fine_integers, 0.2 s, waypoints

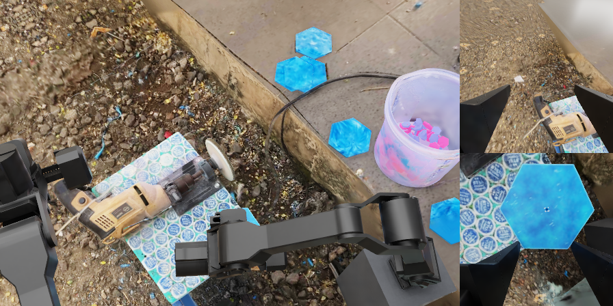R 139 22 35, 21 -8 -97, -29 -96 1, 65. L 349 306 278, 77 0 -64, 1 -100 0, 86. Camera -95 119 1151, 37 -14 -92, -35 -94 0
13938,2173,3546,30438,-4464,3474,6476,34869,30570,27767,-28462,-155,-13283,8600

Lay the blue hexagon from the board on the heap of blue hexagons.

15004,864,4840,30567,-4254,3439,2433,34869,30569,27773,-28461,-152,-13285,8600
